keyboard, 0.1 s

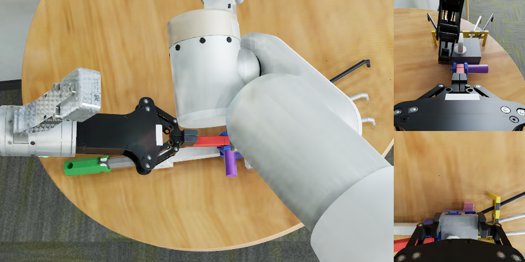R -123 663 235, -2 98 19, 100 1 6, 47. L -207 640 207, 83 56 4, 6 0 -100, 0. Camera 715, -28 91 31, 96 29 0

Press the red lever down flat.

R> x45 L> a1 f2
